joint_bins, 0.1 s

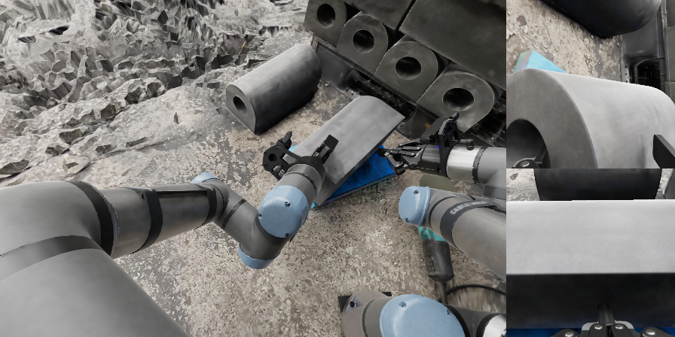R joints -105 -86 -147 -5 125 -43, 401 -389 147, 57 45 -69, 62 -79 0, 1. L joints -133 -112 -126 23 95 -85, 397 -211 159, 66 -49 -57, 36 -46 81, 87. Camera 67 11 755, 45 -7 -89, -8 -100 4

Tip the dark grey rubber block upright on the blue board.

128 128 129 127 128 128 4 128 129 129 125 128 128 255
